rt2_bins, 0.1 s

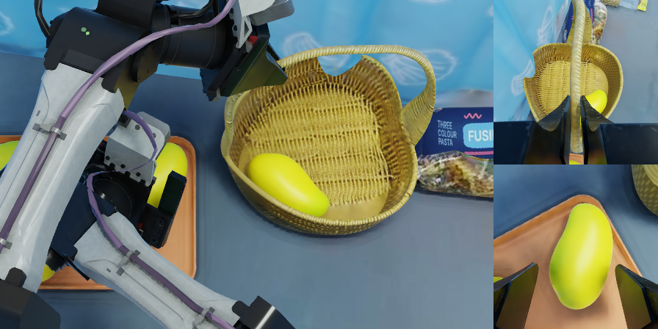R 359 156 57, 72 -25 -64, -35 -94 -3, 86. L 448 0 254, 23 -87 -44, -94 -31 12, 9. Camera 58 -21 1047, 33 5 -94, 14 -99 0

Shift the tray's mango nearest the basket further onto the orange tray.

0 128 127 126 128 128 128 0 128 128 128 128 128 128 255
